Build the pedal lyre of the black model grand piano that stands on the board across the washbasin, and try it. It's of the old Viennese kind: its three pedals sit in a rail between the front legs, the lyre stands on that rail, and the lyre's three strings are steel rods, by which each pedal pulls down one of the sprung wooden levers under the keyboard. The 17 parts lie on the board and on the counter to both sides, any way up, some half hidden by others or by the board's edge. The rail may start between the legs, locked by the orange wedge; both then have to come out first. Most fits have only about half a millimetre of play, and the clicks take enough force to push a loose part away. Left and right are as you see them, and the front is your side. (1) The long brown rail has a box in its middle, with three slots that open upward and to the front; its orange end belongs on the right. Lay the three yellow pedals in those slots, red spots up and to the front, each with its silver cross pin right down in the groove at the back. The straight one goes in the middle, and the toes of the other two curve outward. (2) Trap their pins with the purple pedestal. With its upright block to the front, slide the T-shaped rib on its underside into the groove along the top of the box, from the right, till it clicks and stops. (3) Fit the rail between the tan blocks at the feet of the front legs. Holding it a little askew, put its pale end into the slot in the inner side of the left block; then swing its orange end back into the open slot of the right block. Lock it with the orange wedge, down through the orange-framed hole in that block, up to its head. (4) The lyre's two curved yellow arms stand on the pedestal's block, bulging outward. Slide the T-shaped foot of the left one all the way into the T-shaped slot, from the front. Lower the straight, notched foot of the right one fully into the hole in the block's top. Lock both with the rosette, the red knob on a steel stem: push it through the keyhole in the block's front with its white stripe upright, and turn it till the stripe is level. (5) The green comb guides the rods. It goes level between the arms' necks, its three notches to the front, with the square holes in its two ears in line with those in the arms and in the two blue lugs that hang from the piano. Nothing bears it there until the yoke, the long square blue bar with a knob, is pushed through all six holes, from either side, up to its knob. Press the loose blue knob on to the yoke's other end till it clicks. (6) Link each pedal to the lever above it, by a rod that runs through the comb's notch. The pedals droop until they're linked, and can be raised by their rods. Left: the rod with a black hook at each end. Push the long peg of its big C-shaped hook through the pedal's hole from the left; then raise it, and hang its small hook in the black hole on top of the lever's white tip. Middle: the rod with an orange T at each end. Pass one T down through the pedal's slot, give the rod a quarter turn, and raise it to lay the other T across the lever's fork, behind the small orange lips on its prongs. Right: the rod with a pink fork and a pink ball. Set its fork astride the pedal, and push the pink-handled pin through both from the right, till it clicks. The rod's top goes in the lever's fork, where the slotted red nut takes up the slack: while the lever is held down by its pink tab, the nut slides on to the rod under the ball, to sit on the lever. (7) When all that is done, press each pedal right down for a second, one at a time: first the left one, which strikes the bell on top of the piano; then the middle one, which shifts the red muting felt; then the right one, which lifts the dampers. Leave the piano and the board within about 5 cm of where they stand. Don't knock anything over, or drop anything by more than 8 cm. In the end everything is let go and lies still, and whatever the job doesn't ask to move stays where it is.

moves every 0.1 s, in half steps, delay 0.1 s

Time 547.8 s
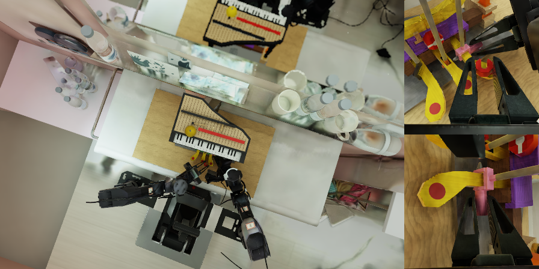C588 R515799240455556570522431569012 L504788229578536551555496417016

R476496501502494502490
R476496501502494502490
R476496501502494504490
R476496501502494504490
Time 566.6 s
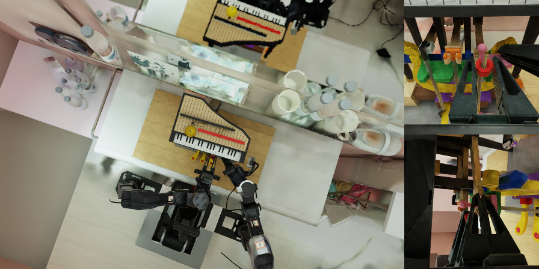C588 R517760242446520582534594500000 L510761239531509594595498469016

R504532498488500497500
R504532498490500497500
R506532499490502497500
R506532499488502497500 L500500504
R504532500488502497500 L501502506
R504532500490502497500 L499502508
R504532500490502497500 L501500508
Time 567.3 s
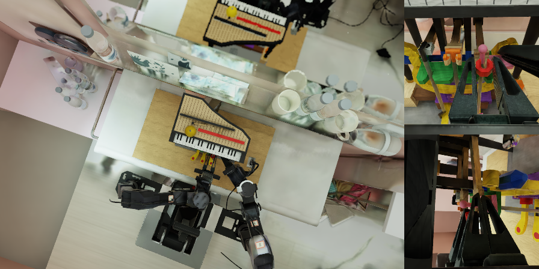C588 R517760242446520582534594500000 L510761240531509594595498469016

R504532498490500497500 L501500508
R504532498490500497500 L501500508
R506532499488502497500 L503500510
R506532499488502497500 L503500510
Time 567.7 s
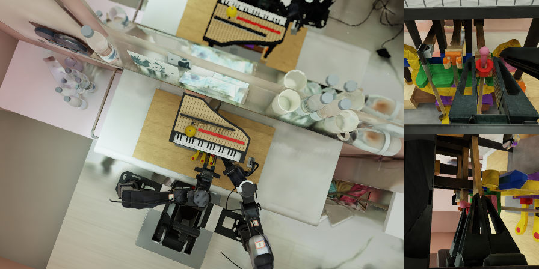C588 R517760242446520582534594500000 L510761242532510594595498468016

R504532500490502497500 L503500508
R504532500490502497500 L501500508
R504532500490500497500 L501500510
R504530500490500497500 L503498510
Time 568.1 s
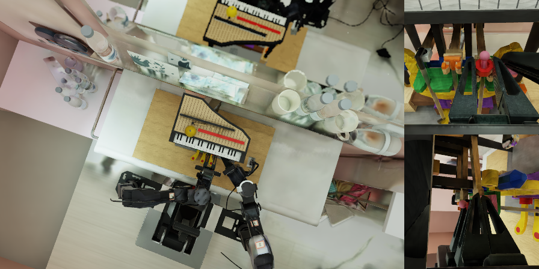C588 R517760242446520582534594500000 L511761243532510594595498468016

R506530499490502497500 L501498506
R504530500490502497500 L500498504
R504530500490502497500 L498500504
R504532500490502497500 L500500500
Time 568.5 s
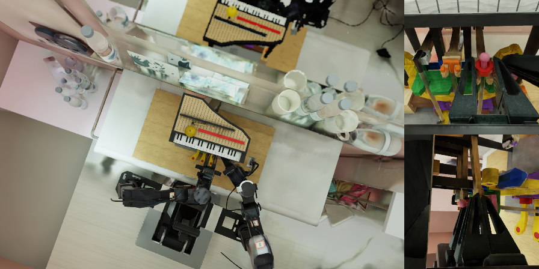C588 R517760242446520582534594500000 L511761244532509594595498468016

R504530500490502497500
R504530500490500497500
R504530498490500497500
R506530499490502497500
R506530499490502497500
R504530500490502497500 L500500498500500500514
R504530500490502497500 L500500498500500500507
R504530498490500497500
R504530500490500497500
